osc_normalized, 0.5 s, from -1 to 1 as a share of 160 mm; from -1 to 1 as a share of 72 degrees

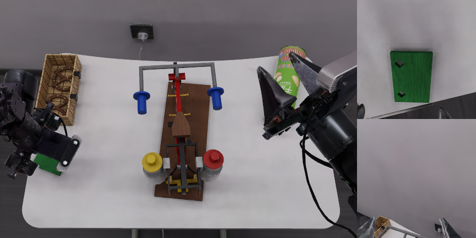R 307 -148 391, 85 53 6, 53 -82 -20, 62. L 297 303 61, 2 0 -100, -94 35 -2, 67. Camera 2 0 866, 42 0 -91, 0 -100 0

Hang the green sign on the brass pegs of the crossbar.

[0.000, 0.000, 0.000, 0.000, 0.000, 0.000, -0.41, 0.000, -0.003, -0.025, -0.001, 0.000, 0.000, -0.54]
